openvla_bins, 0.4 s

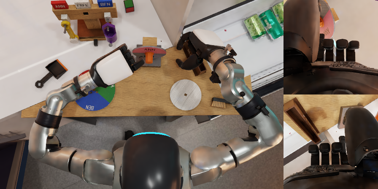R 128 -140 798, -82 5 58, 4 -99 14, 32, tips -65 76 186, -70 126 191, -56 85 122, -74 95 116, -93 101 109. L -26 -105 762, 59 -30 75, -74 15 65, 48, tips -25 -60 199, -26 -130 204, -29 -83 134, -49 -87 131, -70 -93 128. Camera 878, 0 -18 -98

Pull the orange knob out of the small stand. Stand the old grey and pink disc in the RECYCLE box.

128 128 128 128 128 128 75 128 128 128 128 128 128 128 128 128 128 128 128 128 128 128 139 130 133 141 130 127 120 128 128 128 128 128 128 128 128 128 128 128 128 128 128 128
